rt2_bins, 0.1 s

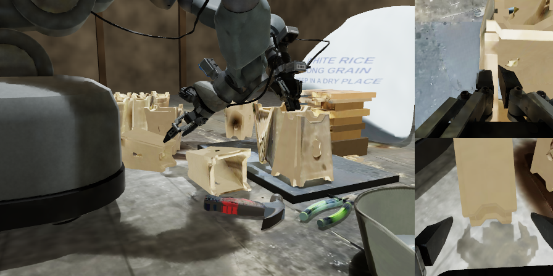R 225 83 93, -45 57 -68, 78 62 0, 97. L 511 -98 163, -7 -59 -80, -100 1 8, 9. Camera -80 -835 298, 40 89 -21, 91 -41 0

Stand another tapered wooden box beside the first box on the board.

0 128 128 128 128 128 128 10 128 125 127 128 128 128 255
